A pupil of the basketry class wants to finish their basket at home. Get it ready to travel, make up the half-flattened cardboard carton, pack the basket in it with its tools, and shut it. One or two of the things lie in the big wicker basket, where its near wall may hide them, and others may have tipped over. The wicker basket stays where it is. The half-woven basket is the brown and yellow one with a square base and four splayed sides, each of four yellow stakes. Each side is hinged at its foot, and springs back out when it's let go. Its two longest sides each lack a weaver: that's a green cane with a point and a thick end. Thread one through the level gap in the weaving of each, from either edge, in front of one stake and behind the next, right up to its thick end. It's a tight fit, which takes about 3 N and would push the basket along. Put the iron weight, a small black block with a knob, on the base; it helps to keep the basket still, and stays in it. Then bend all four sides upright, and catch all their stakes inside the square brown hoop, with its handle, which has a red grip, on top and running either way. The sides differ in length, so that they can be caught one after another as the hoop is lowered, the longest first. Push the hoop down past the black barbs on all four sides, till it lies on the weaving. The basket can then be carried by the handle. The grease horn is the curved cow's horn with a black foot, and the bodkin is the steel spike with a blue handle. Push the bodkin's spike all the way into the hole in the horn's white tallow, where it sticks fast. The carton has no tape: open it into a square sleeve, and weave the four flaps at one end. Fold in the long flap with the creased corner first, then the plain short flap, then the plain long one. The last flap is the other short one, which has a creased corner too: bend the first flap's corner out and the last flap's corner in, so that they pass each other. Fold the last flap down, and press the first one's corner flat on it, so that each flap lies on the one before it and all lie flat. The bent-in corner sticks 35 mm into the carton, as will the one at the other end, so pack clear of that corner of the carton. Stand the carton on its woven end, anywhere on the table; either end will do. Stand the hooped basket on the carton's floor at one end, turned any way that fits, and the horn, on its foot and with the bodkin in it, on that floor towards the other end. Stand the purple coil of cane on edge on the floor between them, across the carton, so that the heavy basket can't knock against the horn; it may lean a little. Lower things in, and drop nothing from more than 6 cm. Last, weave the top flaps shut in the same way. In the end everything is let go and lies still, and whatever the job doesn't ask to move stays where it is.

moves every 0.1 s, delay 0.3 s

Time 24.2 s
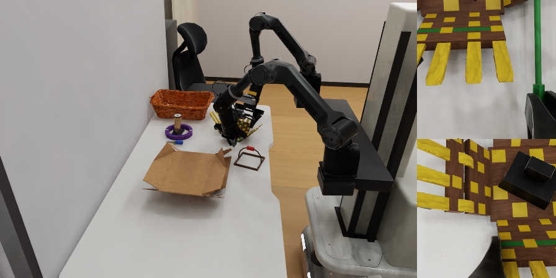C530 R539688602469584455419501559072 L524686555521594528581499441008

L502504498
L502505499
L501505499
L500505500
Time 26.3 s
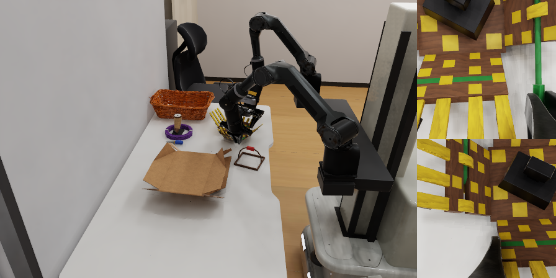C530 R539688602469584455419501559072 L532687565522594526581498441008

L512497516
L510498513
L508498511
L506497508
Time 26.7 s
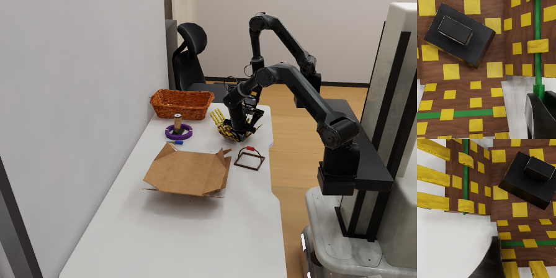C530 R539688602469584455419501559072 L535687569522594526581498441008

L506497508
L507498508
L506497508
L506497508
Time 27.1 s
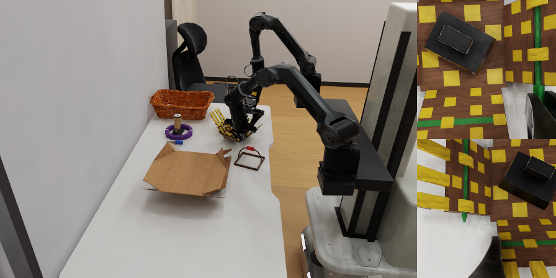C530 R539688602469584455419501559072 L535687569522594526581498441008

L506498507
L506498507
L506498507
L506498507
L505498507
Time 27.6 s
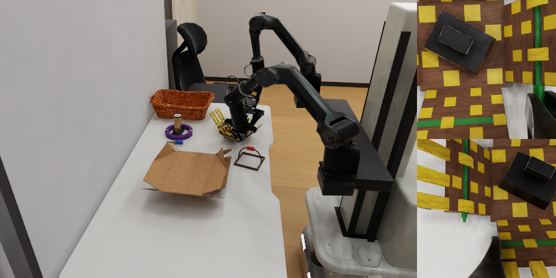C530 R539688602469584455419501559072 L535687569521594525581497441008

L505498507
L505498507
L506498507
L506498507
L505498507
R500500500500500500529 L502499504501500500540
R500500500500500500529 L500501500500500500540
R500500500501500500523 L499501498500500500540
L494502493499500500540
R502493503 L489495488499499500540
R503485505 L486488484499499500531
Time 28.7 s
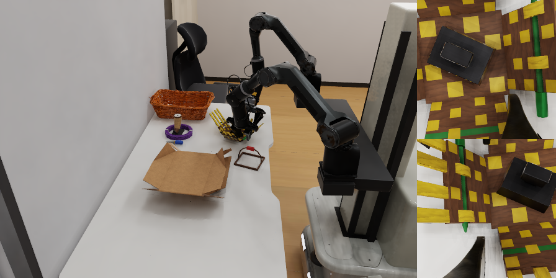C530 R539687602468583455420502559099 L538687572521594527580498441052

R506468508 L482471477498497500514
R512455510 L477456471498495500500
R511456520499511498500 L484449475498481499500
R508463528498522497500 L492449480497470499500
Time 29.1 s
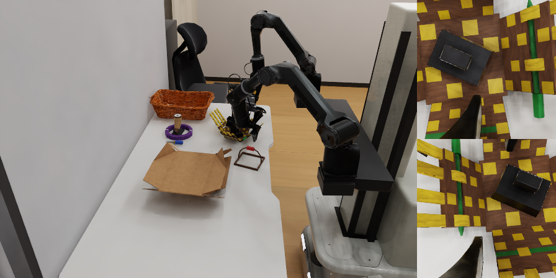C530 R537682602466583455420500559099 L537684571521594527581499441098

R502485535497533497500 L500457489496461499500
R499502538497538498500 L504464497497458499500
R503515544501539497500 L507471500497458499500
R508521548503539496500 L507476501497457499500
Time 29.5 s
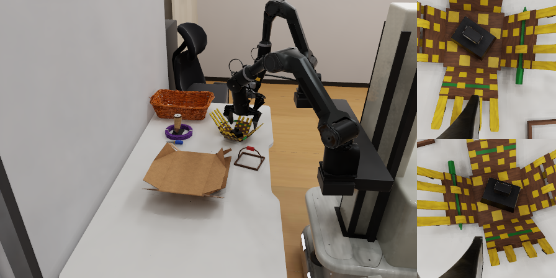C530 R538669609459582459432503574099 L536666569514594531594497466098

R511519541505530496500 L506484501497457500500
R512515532504522496500 L505490501497457500500
R510508517503511497500 L505497501497457500500
R508504508501505498500 L504501500497457500500
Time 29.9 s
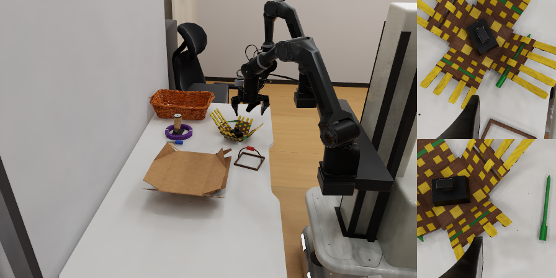C530 R538674623449584481470503595099 L543657574500595532599495514098

R506502502 L502502501497458501500
R505502501 L501505501496459501500
R505502500 L498506497495468501500
R505502499 L494505494496476501500
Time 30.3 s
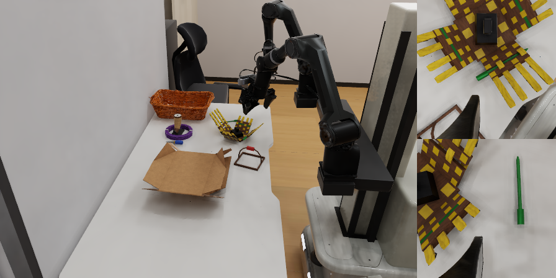C530 R539676627448585488479501598099 L549656579487595527581495558098

R504501499 L489503491496487502500
R503501500 L487502490497494502500
L486501490497498502500
L486501491497499502500
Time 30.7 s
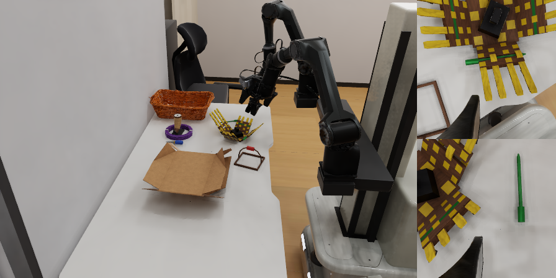C530 R540676627449585488479502598099 L552657581481596520560495580098

L486501491497500502500
L486501491497500502500
L487501492497500502500
L490501494498500502500
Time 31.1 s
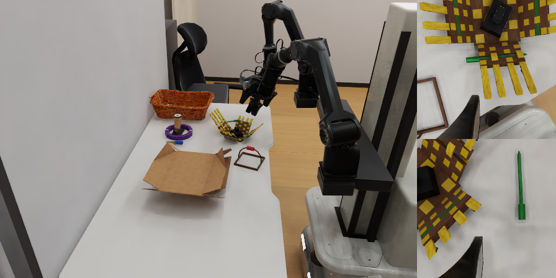C530 R540676627449585488479502598099 L552657581481596519559496581098

L494501496
L498501498
hold
hold
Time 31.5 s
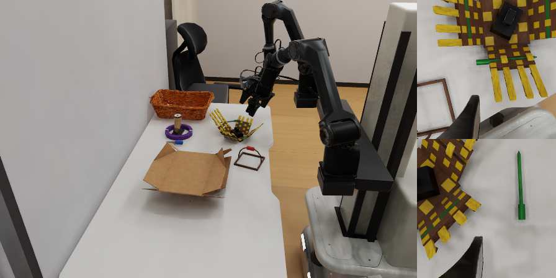C530 R540676627449585488479502598099 L549657579479596517558498581098

hold
hold
hold
hold
hold
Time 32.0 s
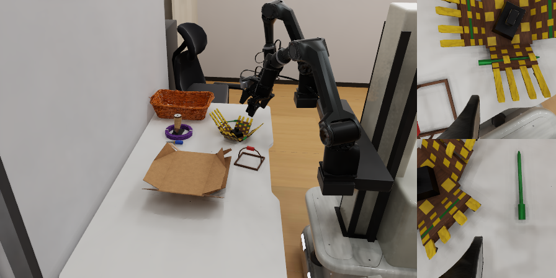C530 R540676627449585488479502598099 L549658579479596517558499581098

hold
R496507499500500500460 L500506502
R493515499500500500460 L500512502500498500500
R486525498501500501460 L501527503500497500500
R479532498501500501460 L502540503499495499500
R478529499501500502474 L503548503500495499500
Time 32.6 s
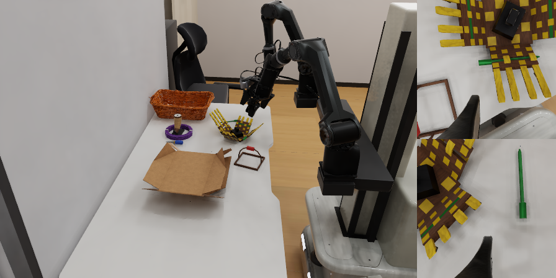C530 R541679626450586488481503598065 L549658579478596517559499581098

R480524499501500502491 L503549504500495499500
R483518498 L501541506501496499500
R485515498 L499535506
R489508499 L497524507
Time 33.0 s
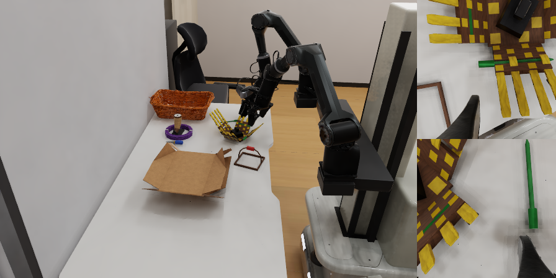C530 R536689626450586489481502598026 L549672579478596515555500584098

R492503499 L495518508
R494500499 L496510506
R495499499 L497505505
R495499499 L499501504
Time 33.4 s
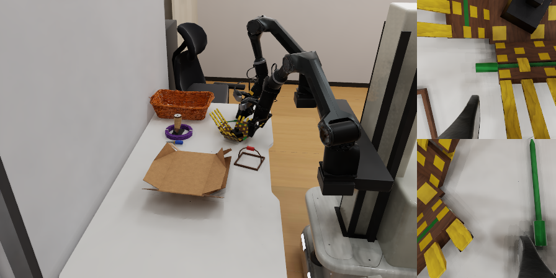C530 R534693625450586489481502598026 L549683579479597514554500584098

R495499499 L499500504
R495499500 L499500503
R497500500 L499500503
L500500502
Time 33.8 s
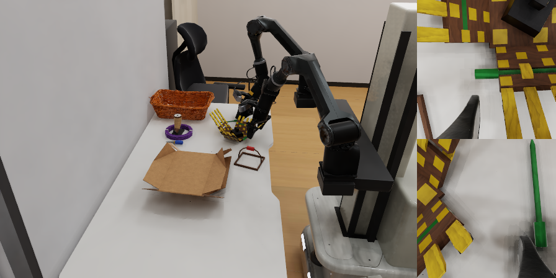C530 R533693626449586489481502598026 L548684580478597514554500584098

L500501501
hold
hold
hold
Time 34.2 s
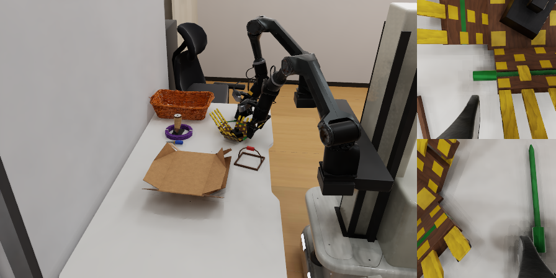C530 R532693626449585489481501598026 L548684581478596515553499585098

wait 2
R500500500500500500474 L500500500500500500460
R500500500500500500474 L500500500500500500460
R500500500500500500489 L500500500500500500460
R500500500500500500493 L500500500499500500460
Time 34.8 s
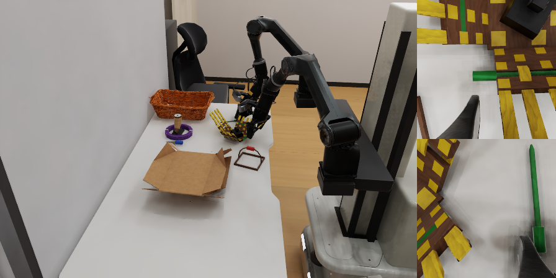C530 R532693626449585489481501598011 L548684581478596515553499585084

R500500500500500500493 L500500500499500500460
R500500500500500500493 L500500500500500500460
hold
hold
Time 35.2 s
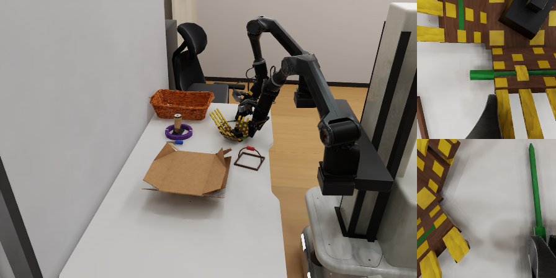C530 R532693626449585489481501598008 L548684581478596515553499585071

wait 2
R500494500 L497500499500505500490
R500487500 L493500498500509501490
R501471497500499500493 L485500496500519501490
R505459493 L479500494500527501490
R510447486499496498493 L472499494500532501490
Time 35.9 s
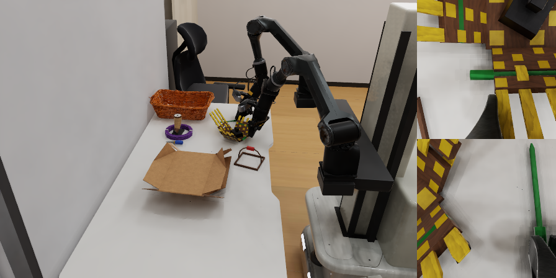C530 R531691626448585489481500598008 L548684581478596515556499583071

R513442480499494497493 L467499494500534501490
R515445479499494496493 L465499495499533501490
R515451481500494496493 L463499497500533502490
R514465486500496496493 L471499499500526501490
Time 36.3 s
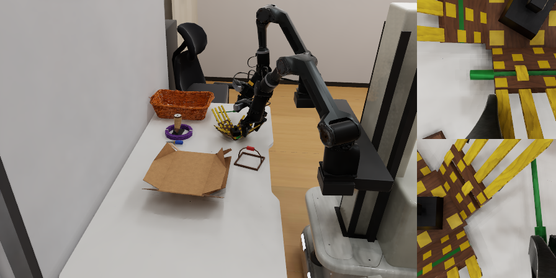C530 R531674623446584488477500597008 L541684579485596522580499560071

R512475491500497497493 L478499499500520501490
R510494495501499497493 L487499499500510500490
R508509499 L492499499500505500490
R506522501 L494500498
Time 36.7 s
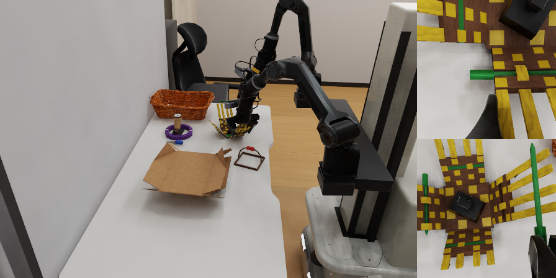C530 R534660618448584484472502596008 L533684578493596525595499531071

R505529502 L495500498
R503527500 L495499498
R502523500 L495499498
R502514500 L495500498
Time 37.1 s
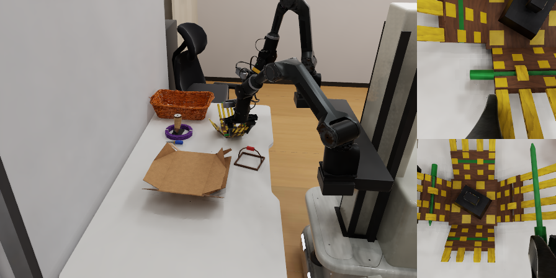C530 R535665617451586484471501596008 L532684578494596526596499527071

R503507500 L496500499
R503502499 L497499500
R503501499 L499500500
R504501499
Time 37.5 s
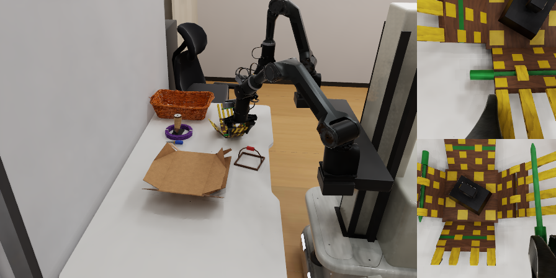C530 R535670617450585484471501596008 L531684578494596526596499527071

R504501499
R503501499
hold
hold
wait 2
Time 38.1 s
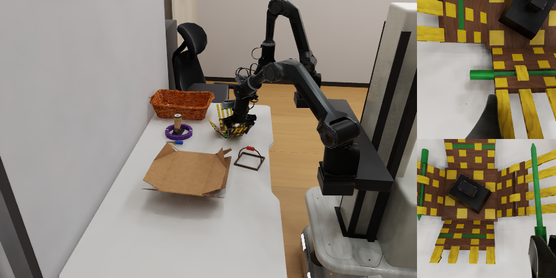C530 R535670617450585484471501596008 L531684578494596526596499527071

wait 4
R508503501
R516505502
R531510505500502500493
R542513509500503500493
R545516510501503500493
R544517509501503501493
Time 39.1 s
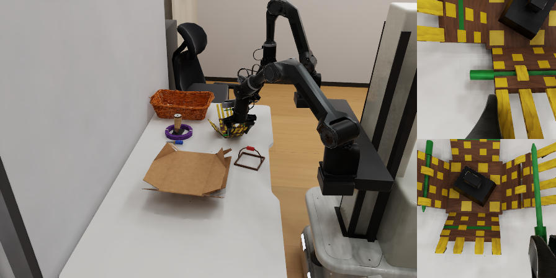C530 R541672617451586484471502596008 L531684578494596526596499527071

R529521507
R514524505
R501520503
R494514502
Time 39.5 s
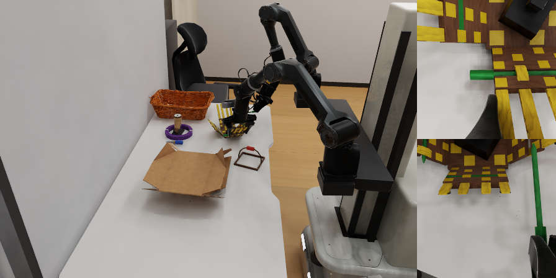C530 R556679619452586485475503597008 L531684578494596526596499527071

R492507503
R494504502
R497502501
R498501501
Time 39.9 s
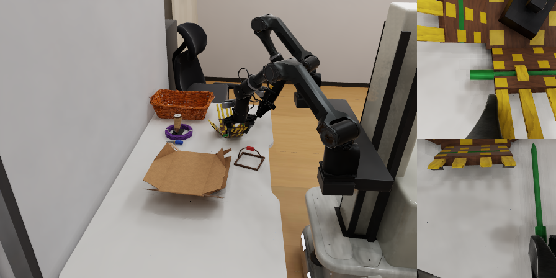C530 R556684619451586486475502597008 L531684578494596526596499527071

R497501501
R498500501
R498500501
hold
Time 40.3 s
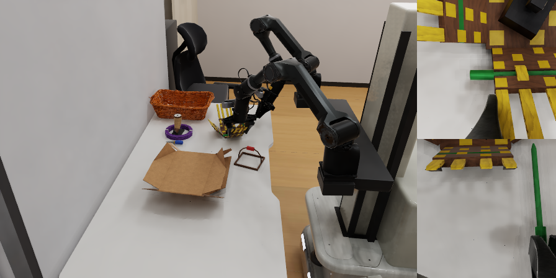C530 R556685619450586486475501597008 L531684578494596526596499527071

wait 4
R496499499
R493499499
R489498499
R488498499
R489499500
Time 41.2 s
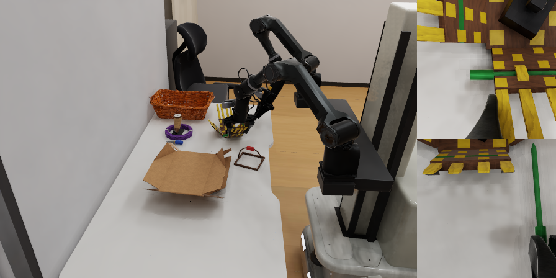C530 R554685619450585486475501597008 L531684578494596526596499527071

R490500501
R494502503
R497503504
R500504504
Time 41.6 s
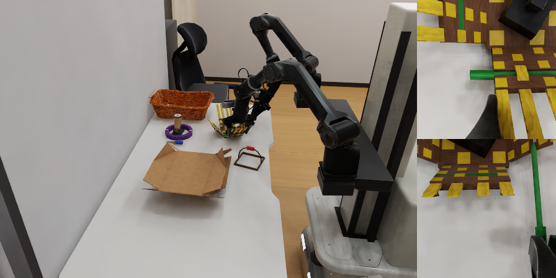C530 R550684618449585485474501597008 L531684578494596526596499527071

R500505503
R501506502
R502506501
R502506500
